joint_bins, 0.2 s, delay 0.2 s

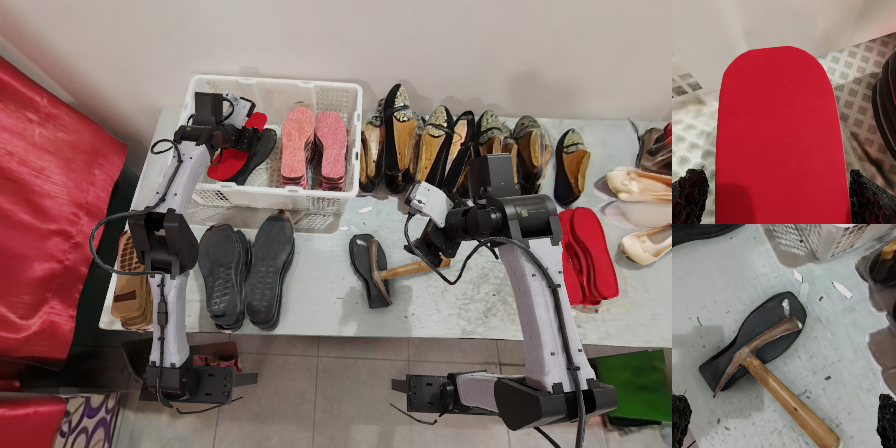R joints 9 89 98 -80 -24 -50, 306 -189 261, 23 46 -86, 89 -46 -1, 94. L joints -3 147 136 -37 15 14, 648 233 92, 62 -29 -72, -40 -92 2, 69. Camera 39 -24 916, 38 0 -92, 4 -100 1

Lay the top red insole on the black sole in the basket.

128 128 128 128 128 128 255 128 130 125 131 128 129 177
